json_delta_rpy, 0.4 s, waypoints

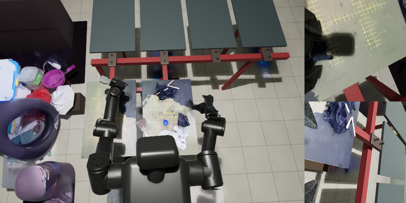R 485 -327 103, 77 25 -59, 29 -96 -2, 95. L 583 289 6, 15 30 -94, 91 -41 1, 60. Camera 63 14 1337, 31 -2 -95, -4 -100 1

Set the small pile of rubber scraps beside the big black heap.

{"left": {"position": {"x": 0.2, "y": 1.3, "z": 2.4}, "rotation": {"roll": 0.1, "pitch": 0.0, "yaw": 0.0}, "grip": 0.54}}
